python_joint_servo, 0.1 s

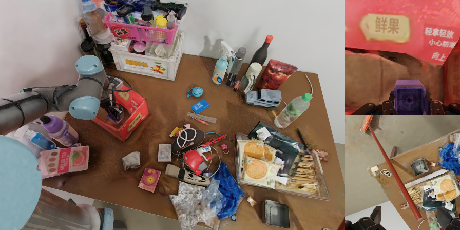R joints 44 -126 110 -94 -71 -41, 372 -372 434, 47 -1 -88, 3 100 1, 88. L joints -53 -95 -125 -50 90 -143, 431 467 85, 0 0 -100, 1 -100 0, 45. Camera 231 5 809, 42 30 -86, 58 -81 0
right.servo_j([0.765, -2.201, 1.917, -1.640, -1.234, -0.709])
right.gripper.move(0.088)
left.servo_j([-0.919, -1.665, -2.175, -0.870, 1.574, -2.498])
left.gripper.move(0.045)

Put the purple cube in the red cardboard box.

left.servo_j([-0.919, -1.685, -2.185, -0.842, 1.574, -2.499])
left.gripper.move(0.006)
